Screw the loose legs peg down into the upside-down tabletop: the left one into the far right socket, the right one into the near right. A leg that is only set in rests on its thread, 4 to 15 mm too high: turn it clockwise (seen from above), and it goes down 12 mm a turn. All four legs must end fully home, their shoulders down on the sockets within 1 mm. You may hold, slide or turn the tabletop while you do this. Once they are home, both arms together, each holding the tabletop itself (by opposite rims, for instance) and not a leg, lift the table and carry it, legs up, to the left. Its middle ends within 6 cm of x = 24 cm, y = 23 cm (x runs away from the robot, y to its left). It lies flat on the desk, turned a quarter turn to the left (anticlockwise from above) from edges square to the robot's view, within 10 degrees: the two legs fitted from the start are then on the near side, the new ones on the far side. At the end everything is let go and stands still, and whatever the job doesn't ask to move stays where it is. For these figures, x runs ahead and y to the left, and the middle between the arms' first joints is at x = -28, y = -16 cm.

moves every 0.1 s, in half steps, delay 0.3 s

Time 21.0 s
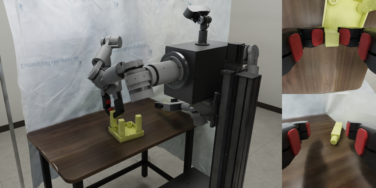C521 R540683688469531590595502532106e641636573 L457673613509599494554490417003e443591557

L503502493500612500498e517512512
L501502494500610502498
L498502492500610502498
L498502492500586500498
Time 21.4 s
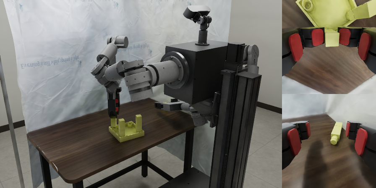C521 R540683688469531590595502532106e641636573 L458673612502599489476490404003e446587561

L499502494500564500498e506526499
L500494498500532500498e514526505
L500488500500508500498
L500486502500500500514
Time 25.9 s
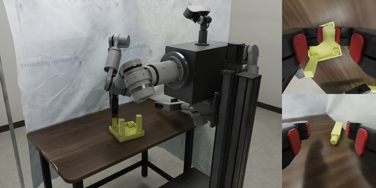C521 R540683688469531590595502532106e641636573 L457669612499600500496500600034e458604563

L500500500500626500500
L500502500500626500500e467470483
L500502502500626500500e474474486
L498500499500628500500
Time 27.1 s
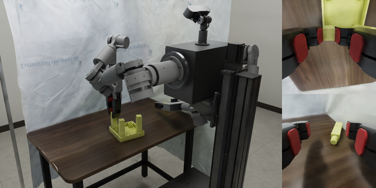C521 R540683688469531590595502532106e641636573 L456670613499600500543501410034e440592555

L500502500500626500500
L500502500500600500500
L500502500500572500500
L500500500500536500500e514522507
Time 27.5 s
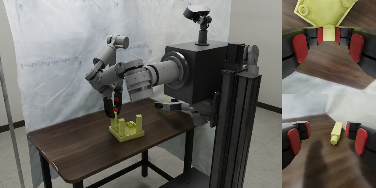C521 R540683688469531590595502532106e641636573 L457670613500600500441500419034e440592555

L500498500500510500500e521530511
L502502500500500500540
L500500500500500500540
L500500500500500500540
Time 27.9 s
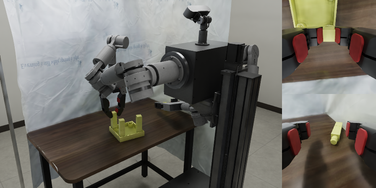C521 R540683688469531590595502532106e641636573 L456670613500600500413500451034e440592555

L500500500500500500533
L500500500500454500516
L500500500500410500500
L500500500500350500500
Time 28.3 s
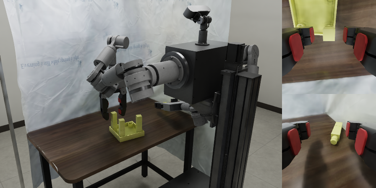C521 R540683688469531590595502532106e641636573 L457670613500600500413500451099e442594556

L500500500500304500500
L500500500500272500500
L500500498500246500500
L501502498500222500500
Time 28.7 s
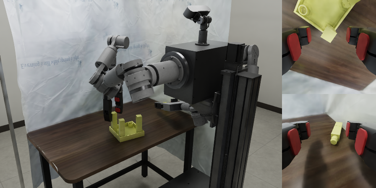C521 R540683688469531590595502532106e641636573 L456670613500600500466500406106e445597557

L501502496500198498500
L503502495500176498500
L503502495500158498500
L504504493500140498500e544512514
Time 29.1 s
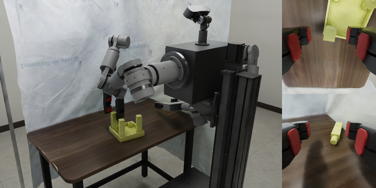C521 R540683688469531590595502532106e641636573 L456670613499600501562501421106e452603560

L504504493500124498500e540508513
L504502493500146498500
L503502493500166498500e520504506
L503502495500232498500
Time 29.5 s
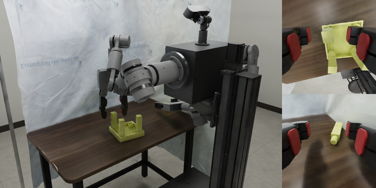C521 R540683688469531590595502532106e641636573 L456670614499600502594500533106e463607565

L503502495500296498500
L501502498500358500500
L501500498500420500500
L500500500500480500500
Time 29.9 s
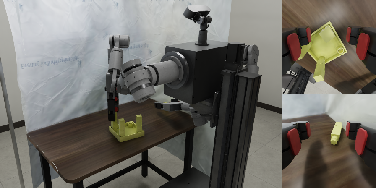C521 R540683688469531590595502532106e641636573 L456670613499600501497499600106e467607566

hold
hold
L501502498500492498460
L503502497500482498460
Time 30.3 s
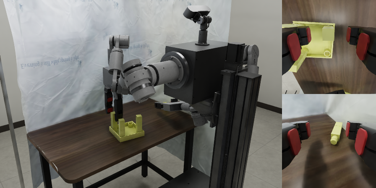C521 R540683688469531590595502532106e641636573 L456670613499600501451499587106e467608566

L502502500500488500481
L500502500500496500464e473496492
L500500500500528500508e456492486
L500500498498556500500
L500500500500592500500
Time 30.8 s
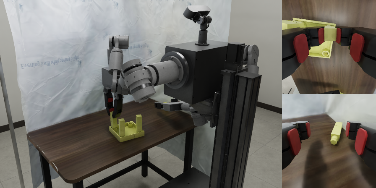C521 R540683688469531590595502532106e641636573 L457671612500600500444500583034e466608565

L500500500500618500500e430472475
L500500498500628500510e421462471
L501500498500630500500
L500500500500630500500
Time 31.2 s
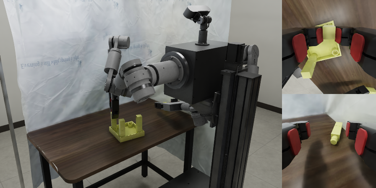C521 R540683688469531590595502532106e641636573 L457671612500600499492500600035e458605563

L500500500500628500500
L498498500500628500506e465468484
L498498500500628500500e472472486
L498498500500628500500
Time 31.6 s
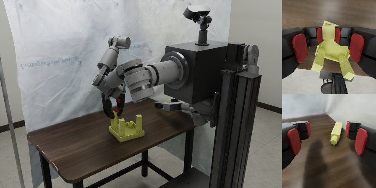C521 R540683688469531590595502532106e641636573 L457671612500600500570501572032e447599558

L500500500500628500505
L500500500500628498511
L500500500500628500500e500502500
L500500500500600500500e509514504
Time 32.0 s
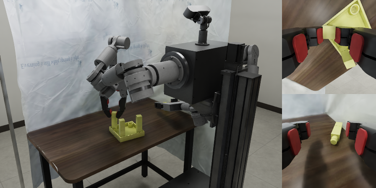C521 R540683688469531590595502532106e641636573 L457671612499600499596500472034e441594556

L500500500500572500512
L500498502500536500500
L502500501500510500500
L500500500500500500540e512518505
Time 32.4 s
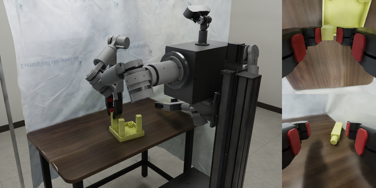C521 R540683688469531590595502532106e641636573 L457671612500600500545500411037e441593555

L500498500500500500540e514520507
L500500500500500500540
L498500500500500500538
L500500500500500500519
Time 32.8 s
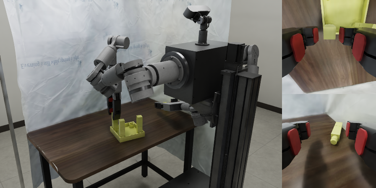C521 R540683688469531590595502532106e641636573 L456671612500600500536500407066e441594555

hold
hold
hold
hold
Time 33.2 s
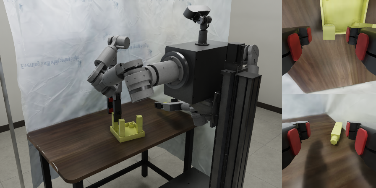C521 R540683688469531590595502532106e641636573 L457671612500600500536500407106e442595556

hold
R499504506 L500486500
R499510513500502500500 L500472500
R498522525496506499500 L508446500501504496500
R497528538493508497500e469526536 L515428501503508493500
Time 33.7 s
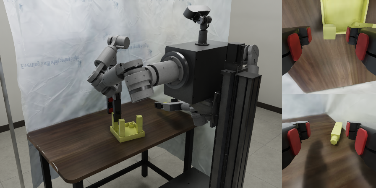C521 R541683688469531590595502532106e641636573 L457670612500600500536500407106e442594556

R495530540493508497492e469530544 L535428500504522483500
R496534542493508497492 L555438499506534474500
R495524532496506499478 L571446498513542466500
R496512519498504499463 L580450498516546461500
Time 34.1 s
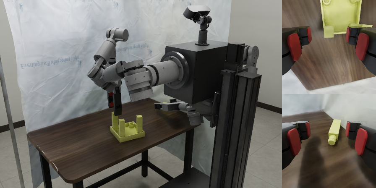C521 R541688695474534590596501527094e636639577 L459659613504600501531500405106e442588557

R511506512500500498460e510520524 L580448498520546462500
R523502509500500500460e528522522 L580446498522546462500
R520502506500500500474 L579446496526544463500
R511502504500500500492 L579444496528542463500
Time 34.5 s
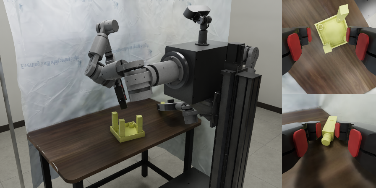C521 R540692700477537590597501524042e632642582 L474648612529596504500505400106e439586555

R500500500500500500504 L500500500500500500500
R500500500 L500500500500500500500
L514488499506510492500
L512490499505506495500
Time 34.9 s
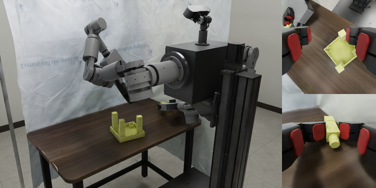C521 R543692701477537590597501524003e635644585 L488638611551585508477522405106e438589552

hold
hold
hold
R502500500498500500496 L506496501501502498500
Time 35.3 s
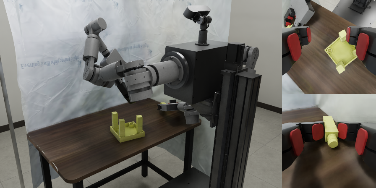C521 R543692701478537590597501524004e635644585 L489637612553584508475525406106e438589552

R504500499 L512492499503506495500
R500488498 L537472499514518482500
R495478495e501510514 L559454498526530471500
R484458485504494501497e517516521 L549462497523524476500
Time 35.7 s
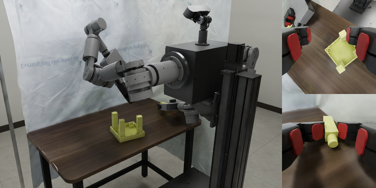C521 R543692701477537590597502524004e635645585 L489637612553584508475526407106e438589552

R476446477511488504497 L530474497515514486500
R466446461520478506497 L514488499507506494500
R461450450524472507497 L504496501
R459452440526468506497
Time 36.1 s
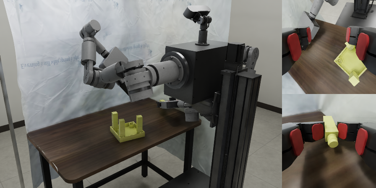C521 R541685699475534590596501527004e638646587 L499630611567574509465542417106e438593551

R458450436529468508497e569526558
R461452429531468509497e562524563
R462452427531468509497
R466452418529468508497
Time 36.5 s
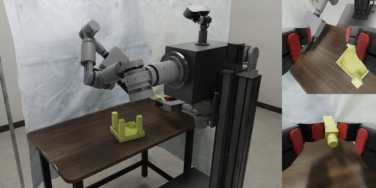C521 R533675688455517588589500545004e651650592 L500629611568572509464545418106e438594551

R467452413529468508497
R470454408529468508497
R474458408529468508497e531500528
R479460404529470508497e527498518
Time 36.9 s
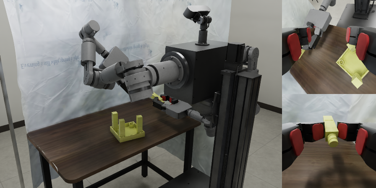C521 R525665672435496576576493564004e662654604 L500629611568572509464545418106e438594551

R481464402529470508497
R485466401529470508497
R489466402527470508497e513500522
R494470397527472508497e513498511
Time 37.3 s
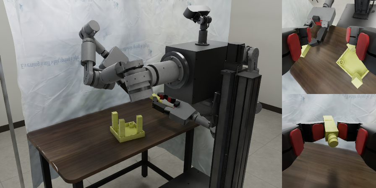C521 R520657652421478557561483578004e667654611 L500629611568572510464545418106e438594551

R496474394526472506497
R499478402524474507497
R501480409522476507497
R503486434516482507497e505498497
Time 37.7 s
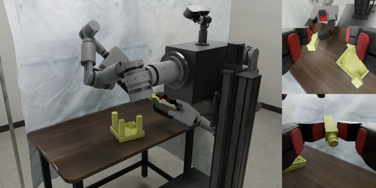C521 R518650631413464533545470584004e669655617 L500629611568572510464545418106e438594551

R502490456511488504497e510496481
R501496479506496501497
R501498494
hold
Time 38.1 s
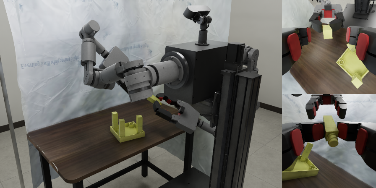C521 R518647614411457513532460586004e669655622 L500629611568572510464545418106e438594551

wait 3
L506506499
L512512499500502498500
L525524500499502496500
Re507494476 L533532500499502494500
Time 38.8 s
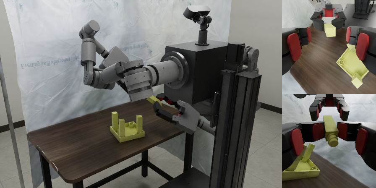C521 R518647612411456511531458585004e670655620 L500629611568572510464545418106e438594551

Re508494471 L537536499497502495460
L537538501497504497460
L527528502
L516518500500502498484
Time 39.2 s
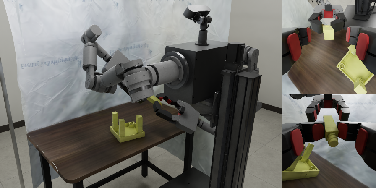C521 R518646613411456512532458585004e670655618 L505634611571570508465545418076e440599551

R500500500500500500514 L510510500500500498460
R500500500500500500510e506494480 L508508500500500498467
R504502501498498500540e508494480 L502502500502500500475
R508506500500500500540 L496498499
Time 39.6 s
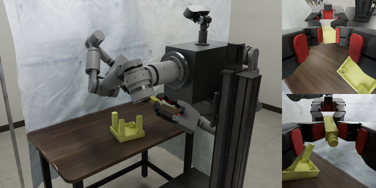C521 R518646612411456512532458585004e670654617 L510639611572569506464545418038e442604551

R514510499498500499540 L498496500
R518510498500500498540
R523508493500500500539 L492492500
R524506488500500500519 L485486497
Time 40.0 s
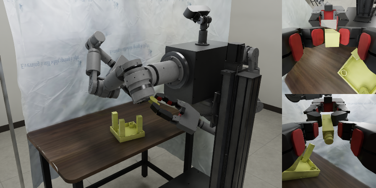C521 R519647612411456512531459586064e671654615 L511639611572569507465546418003e442605551

R537510481498500499500 L475482500496496501498
R548512476495498495500 L468480503492490502498
R532524478485496487500 L474498512483476508498
R511534485475496481500e552468467 L482518519476466512498
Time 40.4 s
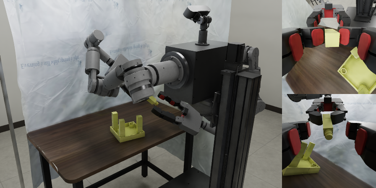C521 R524648611411457513532459585106e675652613 L508638611572569507465545418003e442603551

R495544487465496475500e550464461 L487530524472460513498
R488550484463496472500 L489534525470458511498
R492556481460496470500 L492536527468458512498
R494556477460496470500 L492536527468456514498
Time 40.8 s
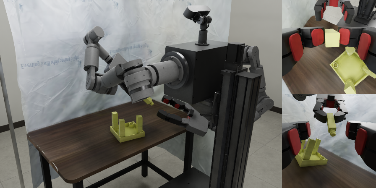C521 R529652607407465514527466590106e683648610 L503638613567573510476534409003e440600551

R492560473465498473500 L494534526471456515498
R487564472470500476500 L492536527470456513498
R471572474480506484500 L492536527468456514498
R458576479489514490500 L489536525468456514498
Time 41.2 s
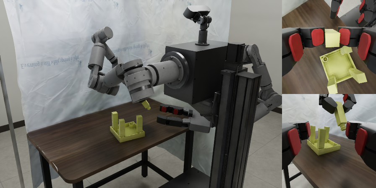C521 R527664601402492518518491598106e692641603 L501646619555583511509507401003e443599554

R451576483497516495500 L485530524473456515498
R449574485499516496500 L479526524477454516498
R461550491500512498500 L472520521481452517498
R474528496500510498500 L463518517486450520498
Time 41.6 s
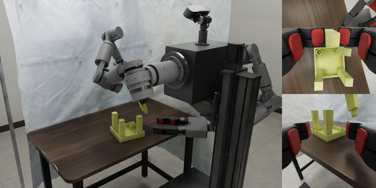C521 R522678595403506522522502598106e687640594 L500653623545589508537490408003e447595559

R488514501 L459516516489450521498
R496504501 L459514516489450521498e509476512
R501502504 L459514516489450521498e514470515
R501502504 L459514516489450521498
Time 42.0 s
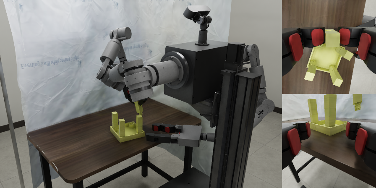C521 R514689592405507531531502595106e671642584 L493658628528596509572485433003e452591564

R501502504 L461514516488452519498
R503502503 L461512516490454519498
L472508511493466514498
L483504506496478509498
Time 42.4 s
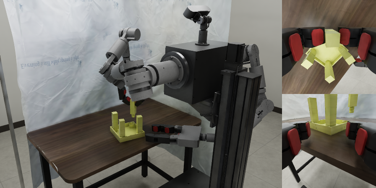C521 R513689592405508531531502595106e670642583 L484661631510599507593493465003e456586567

L491502504497490505498
hold
hold
hold
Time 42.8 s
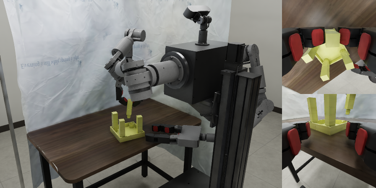C521 R513689593405507531531501595106e670642583 L479663633500600503599501486003e462582570

hold
L507502488501500494498
L513502476501500485498
L516504472498500484498
L513506470498500484498
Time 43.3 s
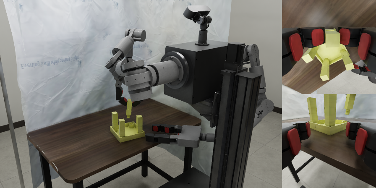C521 R513689593405507531531501595106e670642583 L479663633500600504599500487003e462582570

L508508482500500490498
L501510494
L500512500
L500514500
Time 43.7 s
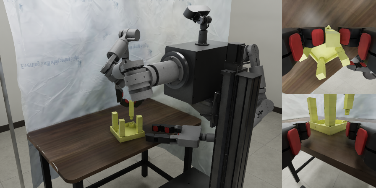C521 R513689593405507531531501595106e670642583 L482663629510599503599491486003e457586568

L500514500e491500496
L500514500e491498496
L500508498
hold
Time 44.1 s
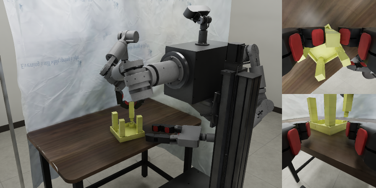C521 R513689593405507531531501595106e670642583 L482665627511599503598489486003e456589567

hold
hold
L501502498
L501506496
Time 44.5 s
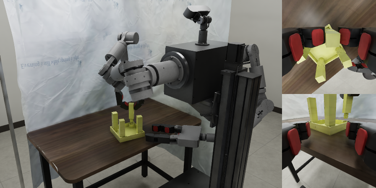C521 R513689593405507531531501595106e670642583 L482667628511599503598489486003e454589566

L499512496
L500514498
L500516500
L500516500
L502514500
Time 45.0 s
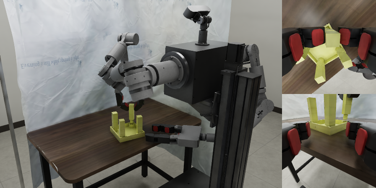C521 R513689593405507531531501595106e670642583 L482669627511599503598489486003e454590565

L500512500
L500506500
hold
hold
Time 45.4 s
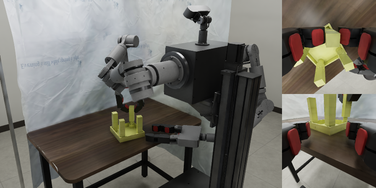C521 R513689593405507531531501595106e670642583 L482672627511599503598489486003e454592565

hold
L500508500
L500516500
L502512501500522500498
L504504501500544500498
